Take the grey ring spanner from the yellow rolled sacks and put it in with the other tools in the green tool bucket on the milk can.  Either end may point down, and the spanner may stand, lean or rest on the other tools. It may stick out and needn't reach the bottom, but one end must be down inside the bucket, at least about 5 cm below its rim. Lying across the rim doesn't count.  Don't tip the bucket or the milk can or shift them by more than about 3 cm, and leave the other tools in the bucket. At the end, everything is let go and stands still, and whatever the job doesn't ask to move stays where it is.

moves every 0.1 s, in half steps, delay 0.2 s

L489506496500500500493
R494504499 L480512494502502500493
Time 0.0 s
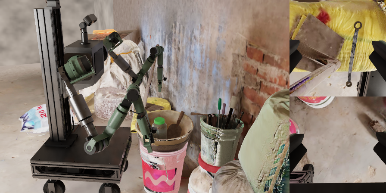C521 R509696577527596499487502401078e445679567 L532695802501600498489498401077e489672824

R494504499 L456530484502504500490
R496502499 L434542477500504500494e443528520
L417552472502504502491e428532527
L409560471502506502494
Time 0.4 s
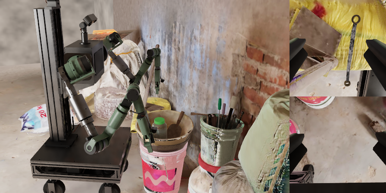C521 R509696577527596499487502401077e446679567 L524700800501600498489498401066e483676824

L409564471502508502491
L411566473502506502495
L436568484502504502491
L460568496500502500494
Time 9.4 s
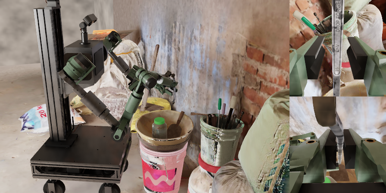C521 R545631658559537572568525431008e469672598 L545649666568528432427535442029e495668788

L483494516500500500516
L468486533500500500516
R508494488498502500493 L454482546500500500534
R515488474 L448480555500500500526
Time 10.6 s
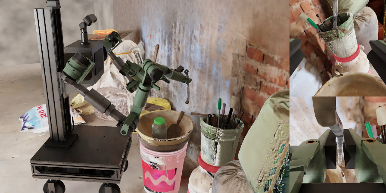C521 R562617629569541559555523420008e483657583 L532644677567527431427535442073e492671792

R564470393494518501493
R564474393496518501493
R571512408493518504493
R579546425489520508493
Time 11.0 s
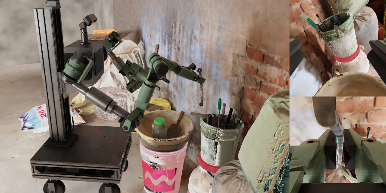C521 R576610606576544548543521412008e488647573 L532644677567527431427535442073e492671792

R569582466486514513493
R556606505485506515493e493518507
R549612519487504515493e491522514
R543616522487506515493
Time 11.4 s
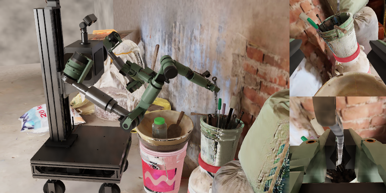C521 R591622593578552534531515406008e488645570 L532644677567527431427535442073e492671792

R539614521490502512493
R536610517492500512493
R529600514494500511493
R525590511496498509493
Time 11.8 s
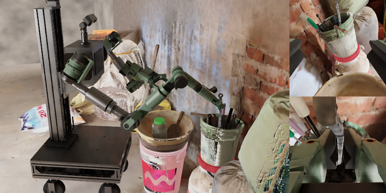C521 R601647598573563528527510404008e487650574 L532644677567527431427535442073e492671792

R520574510497498507493
R518564509497500507493
R516550507497500507493
R511540506
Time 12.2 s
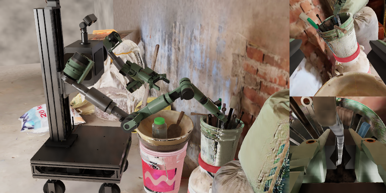C521 R606665600568569526527509404008e485653577 L532644677567527431427535442073e492671792

R507524503
R504516501498498502493
R502508502
hold
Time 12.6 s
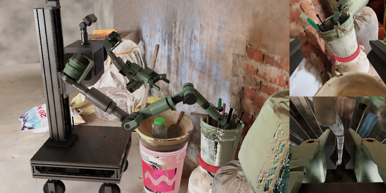C521 R608673601566571525527509404008e486653579 L532644677567527431427535442073e492671792

hold
hold
R500500500500500500514
R500500500500500500513
R500500500500500500512
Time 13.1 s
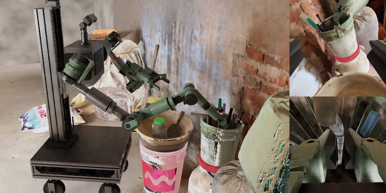C521 R609674601566571525527509404008e486653579 L532644677567527431427535442073e492671792

hold
hold
hold
hold
